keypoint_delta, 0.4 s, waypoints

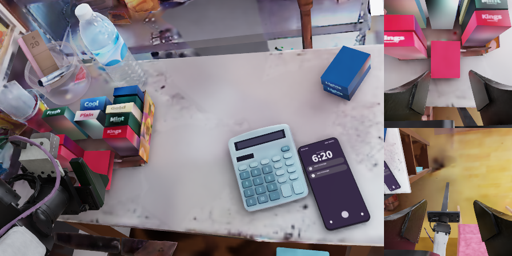R 394 386 219, 6 89 46, 99 2 -16, 87. L -396 647 287, 11 53 84, 99 -7 -9, 71. Camera 699, -24 84 48, 96 27 0

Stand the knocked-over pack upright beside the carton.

R500500500 L498498501504489505495480511
